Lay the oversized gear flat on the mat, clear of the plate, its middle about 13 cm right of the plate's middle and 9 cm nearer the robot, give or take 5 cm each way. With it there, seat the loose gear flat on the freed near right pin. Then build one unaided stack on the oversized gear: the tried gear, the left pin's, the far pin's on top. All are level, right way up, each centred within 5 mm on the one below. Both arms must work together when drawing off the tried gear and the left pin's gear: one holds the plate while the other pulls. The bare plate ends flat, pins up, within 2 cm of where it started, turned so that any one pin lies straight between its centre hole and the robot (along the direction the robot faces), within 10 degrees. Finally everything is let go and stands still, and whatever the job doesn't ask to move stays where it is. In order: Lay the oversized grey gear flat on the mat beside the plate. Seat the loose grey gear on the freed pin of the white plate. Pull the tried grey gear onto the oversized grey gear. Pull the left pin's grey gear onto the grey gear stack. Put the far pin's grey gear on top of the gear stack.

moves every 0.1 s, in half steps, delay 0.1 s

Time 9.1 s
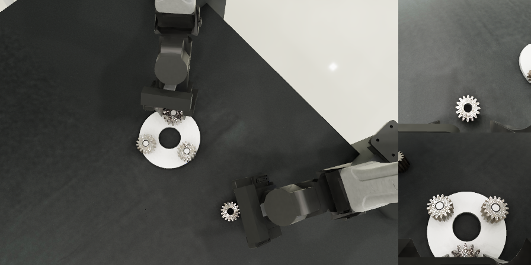C578 R488711297490573432401498513047 L526704245432571483475499597073

R500464494 L456530494
R498448496 L447520491
R500434494 L453506491499502507500
R498428490 L463494492497502509500
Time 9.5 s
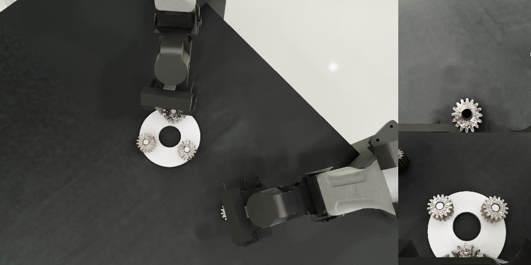C578 R488709298490575434401498512047 L523711244436575484475499597073

R498430487 L472486495497502509500
R500444486 L473486496497502509500
R500450486 L474486495499502507500
R498450484493500502490 L474486495499502507500
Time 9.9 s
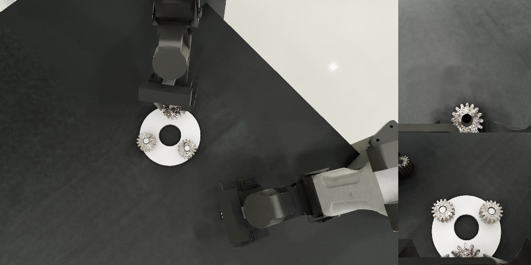C578 R488704299490576436401498512047 L522711244435575484475499597073

R498444479490500502490 L477488495499502507500
R498440473487500502490 L486492498
R498436468484500502490 L494498500
R496434466484500502490
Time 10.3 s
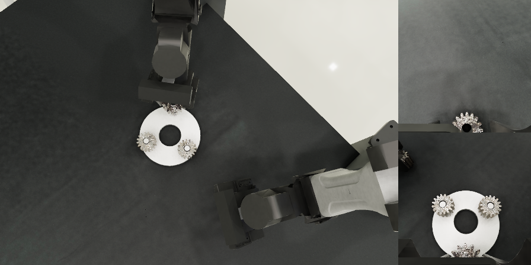C578 R488703301490578438401498512047 L519710243433572484475499597073

R496440466484500502490
R496446466484500502490
R498452468484500502490
R496454469484500502490
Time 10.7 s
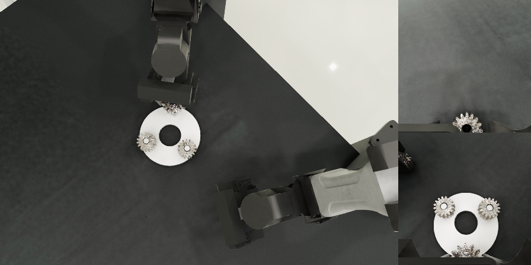C578 R488701301491578439401498512047 L519710243433572484475499597073

R496452466482500502490
R498452465482500502490
R496454466482502502490
R498468473487502502490
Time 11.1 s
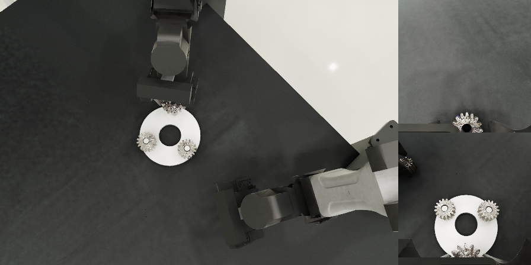C578 R488698299491577436401498512047 L519710243433572484475499597073

R498484484493502502490
R498498496
hold
hold
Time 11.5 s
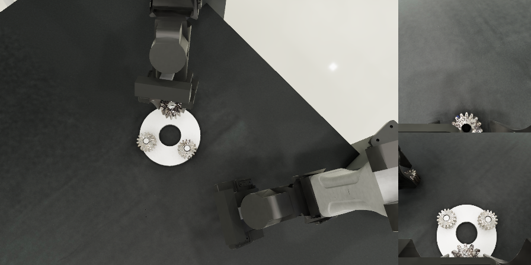C578 R488695297490574433401498512047 L519710243433572484476499597073

R491498516500504500490 L500500500500500500460
R481492532500508500490 L500500500500500500460
R466496556500514500490 L500500500500500500467
R454508580503518500490 L500500500499500499487
